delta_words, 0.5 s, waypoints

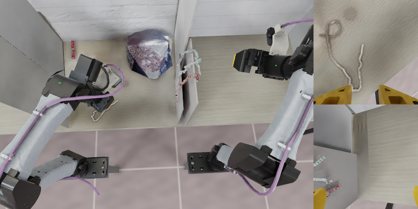R 284 587 315, -33 79 51, 93 37 3, 93. L -181 724 254, 18 95 25, 76 2 -64, 24. Camera 878, 0 95 30, 100 0 0

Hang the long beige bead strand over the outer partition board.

R right 0 tipaway 0 L left 58 down 99 near 34 tipnear 3 ccw 5 tipleft 7 close 1
